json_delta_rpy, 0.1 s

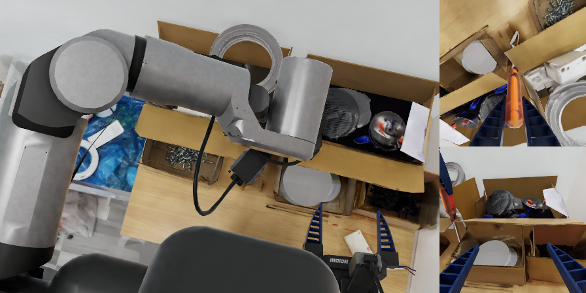R 243 -217 145, 96 13 -26, 12 -99 -5, 102. L 352 -65 211, 14 -2 -99, 46 89 5, 23. Camera 120 -5 1146, 19 4 -98, 23 -97 0

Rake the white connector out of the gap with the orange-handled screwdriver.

{"left": {"position": {"x": 3.4, "y": -0.7, "z": -0.3}, "rotation": {"roll": 0.4, "pitch": 0.7, "yaw": -3.4}, "grip": 0.00}}
